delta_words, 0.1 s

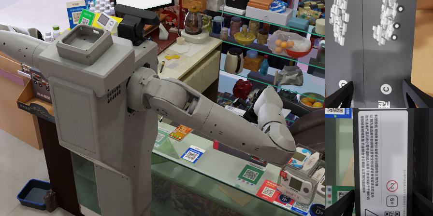R 391 1282 1671, -31 93 18, 51 0 86, 67. L -606 1235 2112, 30 95 0, -50 16 -85, 62. Base. Head 0 55. Camera 1466, 0 58 82, 100 0 0

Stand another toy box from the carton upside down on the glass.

R right 5 up 31 near 1 tipaway 0 open 1 L left 1 down 2 tipaway 0 close 1
